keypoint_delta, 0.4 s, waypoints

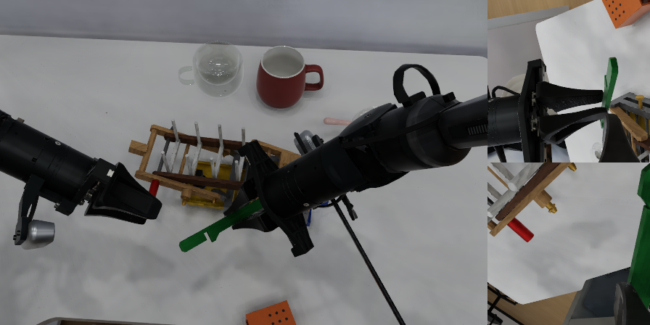R -6 541 262, -64 77 3, 47 42 -78, 13. L -121 499 247, 81 54 -21, -49 83 25, 33. Camera 694, 0 84 54, 100 0 0

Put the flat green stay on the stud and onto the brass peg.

R500500500506506490494494510 L505500492501499498506489505
